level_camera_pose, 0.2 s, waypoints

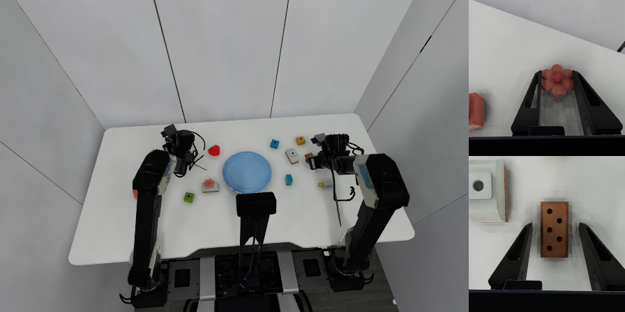R 313 857 567, -19 77 61, 95 0 31, 54. L -289 855 678, -51 34 79, 84 -1 55, 37. Camera 878, -1 83 56, 100 1 0
R578714392481577561595500531054 L428714420449534579584499555037

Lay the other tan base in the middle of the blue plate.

R578716392481577561595500530018 L428714420448534578583499555023
